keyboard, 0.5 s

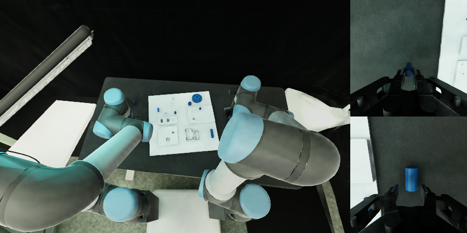R 307 927 482, 0 100 0, 100 0 6, 45. L -256 916 417, 0 100 0, 100 0 8, 15. Camera 1001, -2 89 46, 100 2 0

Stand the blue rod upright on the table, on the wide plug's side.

R> a101 f9 s81 L> x15
